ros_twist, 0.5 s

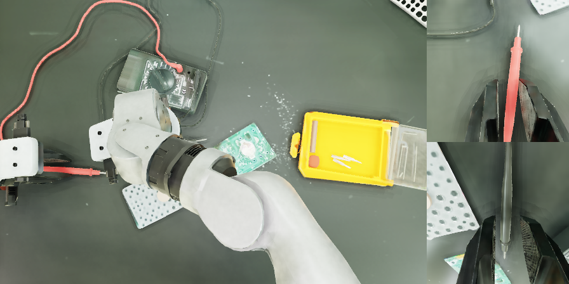R 268 67 13, 0 -7 -100, 99 16 -1, 20. L 234 217 12, 5 -72 -70, -100 -7 0, 16. Camera 148 -11 714, 17 2 -98, 0 -100 -2

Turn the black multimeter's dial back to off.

right_twist: {linear: {x: -0.002, y: -0.045, z: 0.088}, angular: {x: 0.11, y: -0.03, z: -0.12}}
right_gripper: {position: 0.020}
left_twist: {linear: {x: 0.017, y: -0.017, z: 0.080}, angular: {x: 0.02, y: 0.01, z: 0.01}}
left_gripper: {position: 0.016}
